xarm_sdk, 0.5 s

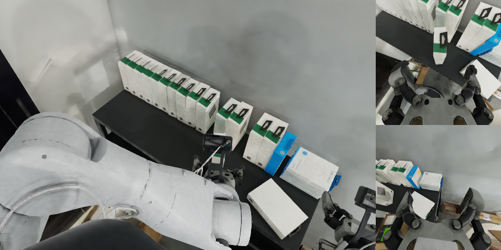R 557 -238 248, 95 14 -29, 15 -99 -1, 120. L 497 83 186, 71 40 -57, 48 -88 -1, 119. Camera 163 -51 812, 51 36 -78, 58 -82 0
right.set_servo_cartesian([557.5, -237.7, 248.5, -178.2, -73.0, 6.7])
right.set_gripper_position(850)
left.set_servo_cartesian([496.7, 82.7, 186.2, -179.1, -55.0, 28.1])
left.set_gripper_position(842)

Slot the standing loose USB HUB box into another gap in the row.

left.set_servo_cartesian([516.6, 88.5, 162.4, -179.5, -55.1, 27.4])
left.set_gripper_position(565)
